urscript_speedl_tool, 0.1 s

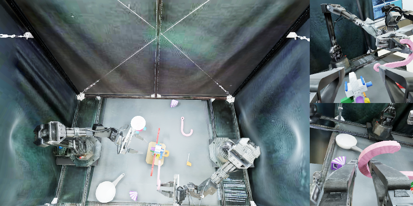R 35 1044 -2, -98 17 8, 4 -23 97, 14. L -47 983 203, 92 -3 -40, -38 25 -89, 54. Camera 1240, 1 90 44, 100 -1 0

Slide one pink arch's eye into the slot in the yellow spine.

speedl(in_tool([-0.124, -0.013, 0.046, -0.18, -0.17, 0.19]), a=5) # right
rq_move(255) # right
speedl(in_tool([-0.057, -0.010, -0.017, 0.15, 0.08, -0.40]), a=5) # left
rq_move(27) # left
